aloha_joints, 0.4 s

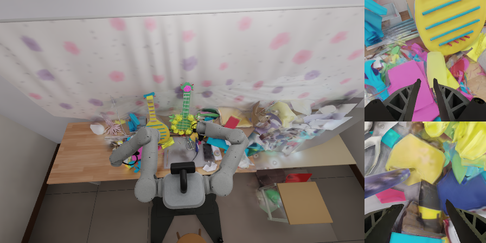R joints 11 -56 -43 -89 59 46 20, 480 -187 61, 20 -6 -98, 94 -27 21, 65. L joints 161 95 -34 -119 165 -51 -76, 360 372 160, 57 -24 -79, -38 -92 1, 23. Camera -110 0 1374, 49 -1 -87, -5 -100 -2
[2.817, 1.657, -0.597, -2.082, 2.872, -0.884, -1.335, 0.29, 0.193, -0.971, -0.756, -1.553, 1.036, 0.800, 0.355, 0.79]

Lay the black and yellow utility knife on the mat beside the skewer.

[2.817, 1.657, -0.597, -2.082, 2.872, -0.884, -1.335, 0.29, 0.172, -1.053, -0.769, -1.489, 1.105, 0.829, 0.296, 0.80]
